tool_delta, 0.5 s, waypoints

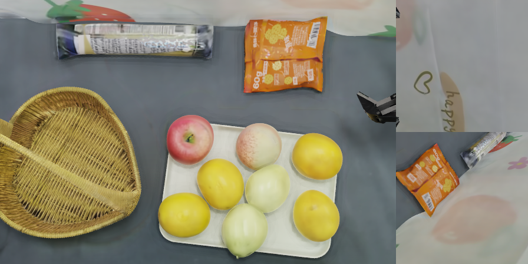R 286 753 221, -47 67 57, 67 -14 72, 107. L -329 638 278, 26 30 92, 96 2 -28, 107. Camera 912, 0 99 16, 100 0 0

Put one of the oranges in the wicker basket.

R454370460557485462500
